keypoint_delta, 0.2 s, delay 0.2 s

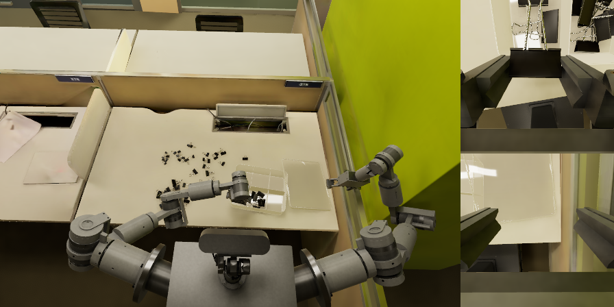R 506 1165 562, -2 97 24, 100 4 -7, 74. L 54 1329 563, 3 99 11, 98 -1 -21, 48. Camera 1437, 1 84 54, 100 -1 0

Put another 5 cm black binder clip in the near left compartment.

R500500500500500500500500500 L508527536487502473497501477
